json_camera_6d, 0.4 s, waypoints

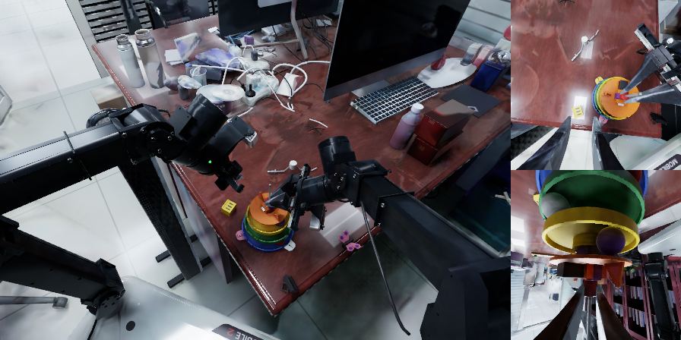R 38 70 629, -75 24 61, -29 71 -64, 15. L -49 5 604, 43 24 87, 61 63 -48, 27. Camera 654, 0 -66 -75
{"right": {"position": [0.038, 0.070, 0.629], "rotation": [0.594, 0.658, 0.463, -0.291, 0.712, -0.639], "gripper": 0.015}, "left": {"position": [-0.049, 0.005, 0.604], "rotation": [0.661, -0.740, -0.123, 0.613, 0.627, -0.480], "gripper": 0.027}}

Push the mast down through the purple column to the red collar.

{"right": {"position": [0.038, 0.070, 0.630], "rotation": [0.594, 0.658, 0.463, -0.291, 0.712, -0.639], "gripper": 0.027}, "left": {"position": [-0.049, 0.006, 0.604], "rotation": [0.661, -0.740, -0.123, 0.613, 0.627, -0.481], "gripper": 0.027}}
